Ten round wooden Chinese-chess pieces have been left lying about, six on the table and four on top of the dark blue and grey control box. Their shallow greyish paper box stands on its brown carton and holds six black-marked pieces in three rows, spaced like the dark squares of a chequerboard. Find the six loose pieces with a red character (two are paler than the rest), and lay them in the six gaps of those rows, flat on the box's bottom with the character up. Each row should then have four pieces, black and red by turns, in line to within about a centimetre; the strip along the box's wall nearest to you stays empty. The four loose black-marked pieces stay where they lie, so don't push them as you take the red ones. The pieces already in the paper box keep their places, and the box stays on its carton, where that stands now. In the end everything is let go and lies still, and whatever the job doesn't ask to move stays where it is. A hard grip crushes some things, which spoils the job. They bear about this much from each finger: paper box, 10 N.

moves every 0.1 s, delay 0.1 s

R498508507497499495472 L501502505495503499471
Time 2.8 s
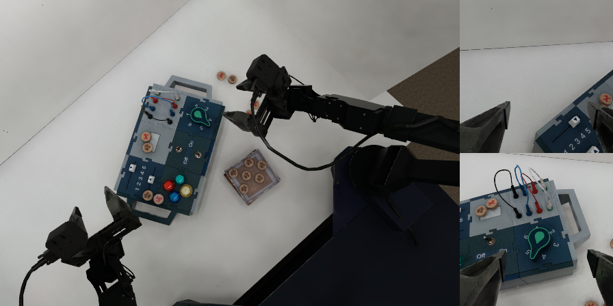C581 R501666305424559527544517588069 L428665251456548576583490554069

R495515515495497490472 L503503511489506498471
R492518523494497488483 L504502518486509498483
R490517527494498488500 L504501523485510498500
R490519528494498489500 L506501529485512498500
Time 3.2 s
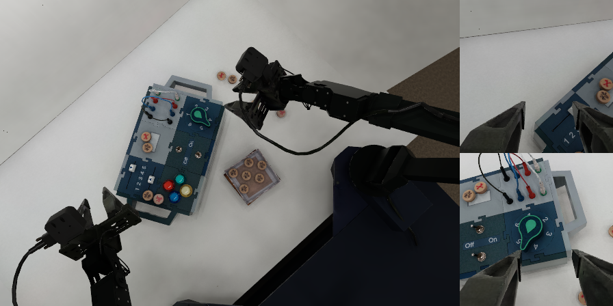C581 R500675311433572519544518588042 L429669255464562570587495549041

R489520528494498489500 L509502533484513498500
R489520529495498489500 L511502537485514498500
R488520529495498488500 L511502537485514498500
R488520530495498488500 L510502537485514498500
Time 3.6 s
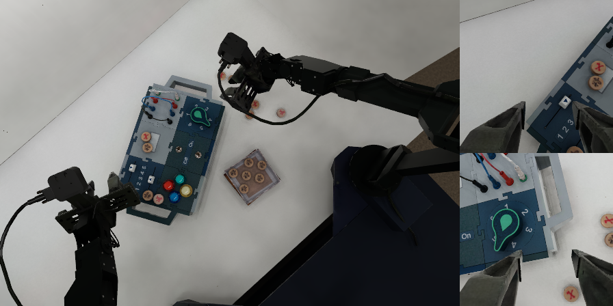C581 R498684320445583511545518587041 L431672265477577559594500535041

R488520530496498489500 L511502537485514498500
R489520530497497489500 L511502537485514499500
R489520530497497489500 L511501537486514500500
R488519530498497489500 L511501537487514500500
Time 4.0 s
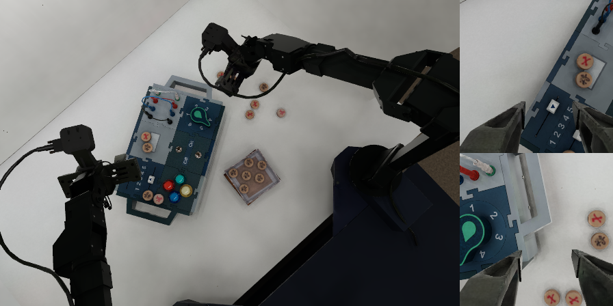C581 R495694329460591504546517587041 L434677276489589544598503520041

R489520530498497488500 L511501537487514500500
R489519530499498489500 L511501536487513500500
R489518528500498489500 L511501535488513500500
R490508521501498494500 L508496525493509501500
